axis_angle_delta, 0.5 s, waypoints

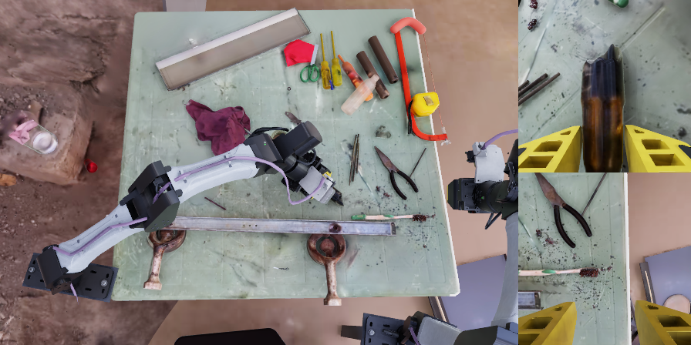R 303 -439 192, 33 6 -94, 18 -98 0, 39. L 325 -154 24, -6 -67 -74, -82 46 -34, 29. Camera -15 -58 1051, 32 6 -95, 17 -98 0

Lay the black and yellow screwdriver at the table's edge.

right position: 0.0 0.0 0.0; gripper: 4.0
left position: 0.6 9.3 12.3; rotation: -0.17 0.05 0.98 20.1; gripper: 0.0
